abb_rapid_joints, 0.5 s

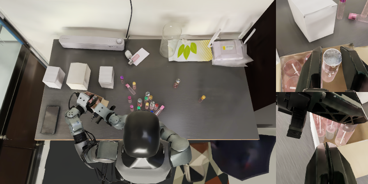R joints -64 19 58 17 46 41 -30, 215 245 93, 47 73 -50, 84 -54 0, 0. L joints -8 38 37 -10 -10 36 -67, 279 267 104, 76 -48 -44, -54 -84 0, 22. Camera -31 16 1053, 35 2 -94, 4 -100 -1
T_ROB_R: MoveAbsJ [-63.9,18.8,57.7,17.4,45.9,41.1,-29.7], vmax, fine, tool0;
T_ROB_R: g_MoveTo 0.0;
T_ROB_L: MoveAbsJ [-8.0,37.5,36.9,-10.5,-10.0,35.8,-67.0], vmax, fine, tool0;
T_ROB_L: g_MoveTo 21.8;

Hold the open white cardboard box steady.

T_ROB_R: MoveAbsJ [-64.5,18.9,57.3,18.1,46.5,42.5,-29.8], vmax, fine, tool0;
T_ROB_L: MoveAbsJ [-8.6,36.8,35.6,-7.4,-9.4,32.6,-67.1], vmax, fine, tool0;
T_ROB_L: g_MoveTo 36.8;
